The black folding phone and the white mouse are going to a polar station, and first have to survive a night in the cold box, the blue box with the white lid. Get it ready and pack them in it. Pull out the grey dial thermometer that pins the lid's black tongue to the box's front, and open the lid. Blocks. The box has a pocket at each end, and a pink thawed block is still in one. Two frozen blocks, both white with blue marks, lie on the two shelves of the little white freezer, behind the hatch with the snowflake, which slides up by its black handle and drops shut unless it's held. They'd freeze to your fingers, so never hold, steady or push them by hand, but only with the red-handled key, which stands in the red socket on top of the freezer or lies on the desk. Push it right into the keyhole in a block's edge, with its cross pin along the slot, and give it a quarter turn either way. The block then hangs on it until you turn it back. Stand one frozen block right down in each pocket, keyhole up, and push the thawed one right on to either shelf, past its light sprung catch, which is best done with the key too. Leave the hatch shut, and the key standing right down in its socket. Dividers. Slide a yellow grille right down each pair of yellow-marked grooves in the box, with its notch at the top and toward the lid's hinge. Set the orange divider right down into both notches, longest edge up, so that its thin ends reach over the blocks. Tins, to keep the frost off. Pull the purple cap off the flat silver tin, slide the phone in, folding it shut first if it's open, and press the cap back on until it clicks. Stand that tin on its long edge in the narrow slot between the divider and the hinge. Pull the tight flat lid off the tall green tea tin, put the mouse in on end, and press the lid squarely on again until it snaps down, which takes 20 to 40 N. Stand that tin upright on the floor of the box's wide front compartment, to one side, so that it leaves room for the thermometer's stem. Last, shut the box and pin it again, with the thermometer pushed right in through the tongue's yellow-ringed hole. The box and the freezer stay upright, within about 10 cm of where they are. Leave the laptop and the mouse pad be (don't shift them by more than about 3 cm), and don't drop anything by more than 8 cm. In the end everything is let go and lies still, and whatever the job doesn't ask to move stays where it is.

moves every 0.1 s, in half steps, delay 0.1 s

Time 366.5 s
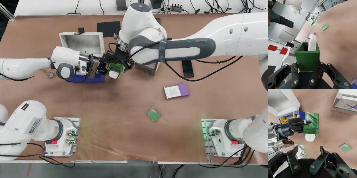C572 R471667327465591478593533485085e602584292 L465697348585552500458569441065e310637299

R610522422517476480500 L447472443466506506490
R614530427516476478500 L450468434465506502490e457506429
R594522452514484483500 L468468443474506498490e466506446
R591528457514484483500 L478468436475504493490
R591534457514482483500 L486472427473504494490
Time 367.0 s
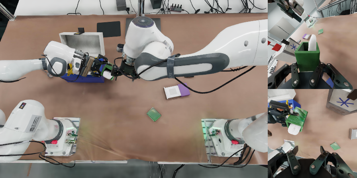C572 R482671313475595480597526501085e607577284 L456696342581558489453553429065e305635291

R595544450516478483500 L485472417467502494490
R581534464514484485500 L488470433475502493490
R582536466516482485500 L498472425472500492490
R584538468519480486500 L509476414470500490490e484512469
R591546461520476483500 L519480398465500488490e486516475
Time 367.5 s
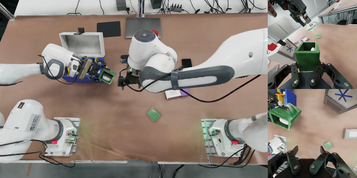C572 R491678304484597480597519514085e609574279 L454696333581555482454541421065e303635287

R576536476519482486500 L516482417474502489490
R578538476521480487500 L521490418474502489490
R580542475522478489500 L526496416474502489490
R586550467523472487500 L536500407470502490490
R575538479522480489500 L535496422476502491490
